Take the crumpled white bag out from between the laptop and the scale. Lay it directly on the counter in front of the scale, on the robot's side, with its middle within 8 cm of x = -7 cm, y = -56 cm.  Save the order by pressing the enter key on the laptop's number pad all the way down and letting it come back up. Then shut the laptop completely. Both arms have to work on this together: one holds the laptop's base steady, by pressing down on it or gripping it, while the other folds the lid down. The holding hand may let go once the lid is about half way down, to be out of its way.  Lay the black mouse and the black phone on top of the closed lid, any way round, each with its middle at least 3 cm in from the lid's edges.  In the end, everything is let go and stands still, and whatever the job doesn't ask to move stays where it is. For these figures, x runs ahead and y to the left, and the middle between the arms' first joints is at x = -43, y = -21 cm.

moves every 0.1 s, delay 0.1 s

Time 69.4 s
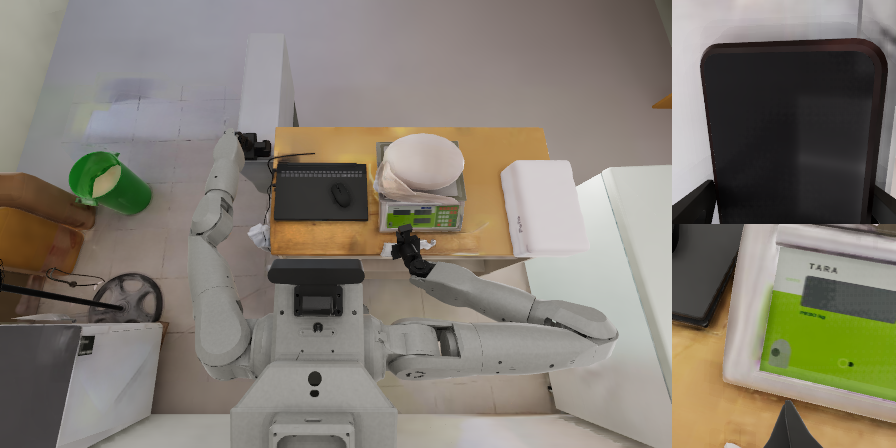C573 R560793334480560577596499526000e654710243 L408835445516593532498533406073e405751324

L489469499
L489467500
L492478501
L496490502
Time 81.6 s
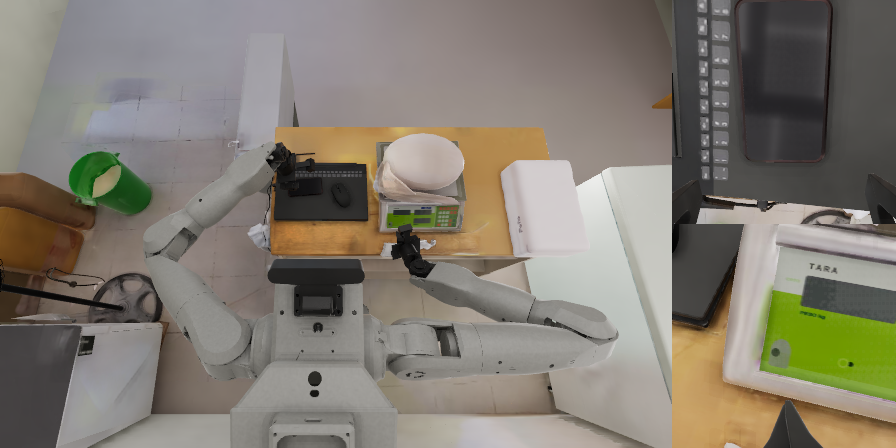C573 R560793334480560577596499526000e654710243 L461786384515599504509502400088e375745309

hold
hold
hold
hold
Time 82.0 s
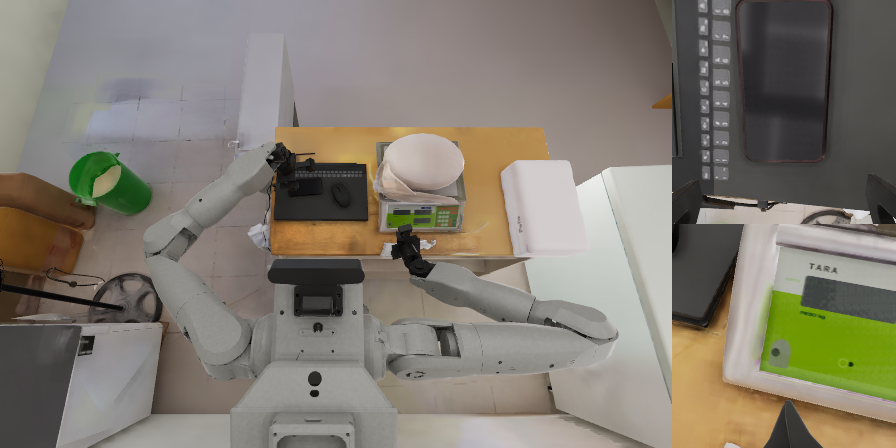C573 R560793334480560577596499526000e654710243 L461786384515599504510502400088e375745309

hold
hold
hold
hold
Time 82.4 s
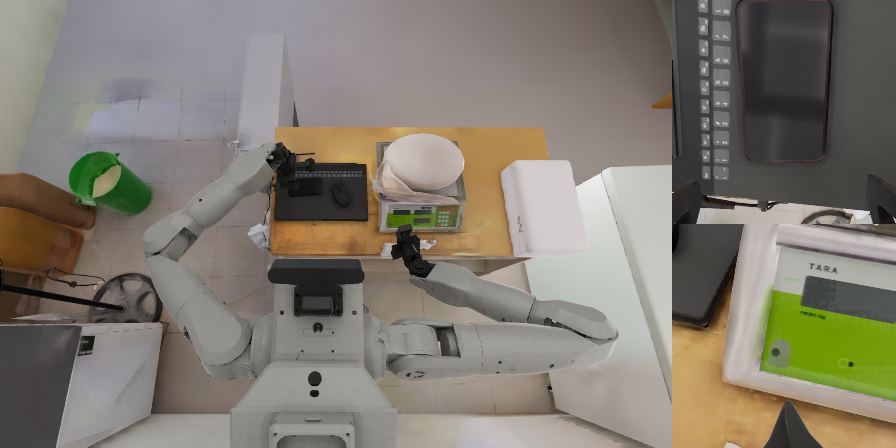C573 R560793334480560577596499526000e654710243 L461786384515599504510502400088e375745309

hold
hold
hold
hold
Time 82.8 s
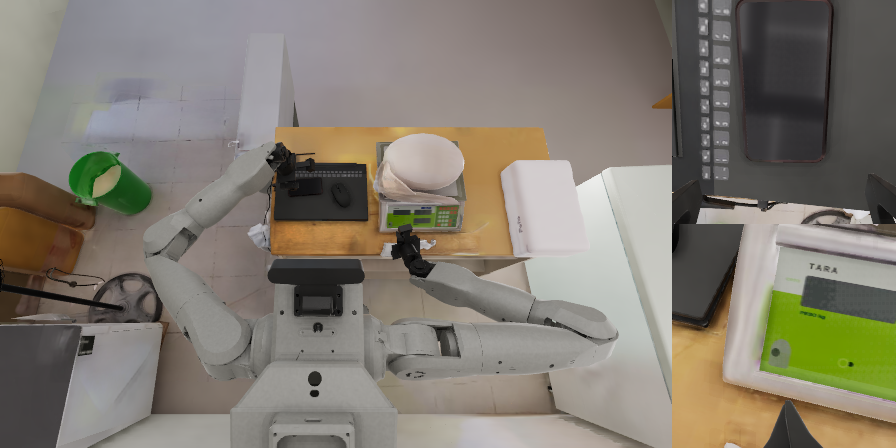C573 R560793334480560577596499526000e654710243 L461786384515599504510502400088e375745309

done
